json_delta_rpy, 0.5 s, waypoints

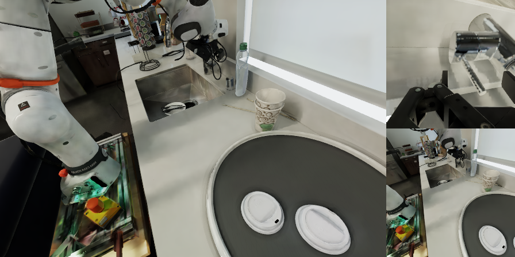R 701 308 124, 38 48 -79, -32 87 37, 69. Camera 276 -495 435, 20 71 -67, 91 -39 -15

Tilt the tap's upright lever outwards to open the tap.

{"arm": {"position": {"x": 1.9, "y": 0.2, "z": -0.3}, "rotation": {"roll": 0.1, "pitch": -0.1, "yaw": 0.0}, "grip": 0.78}}
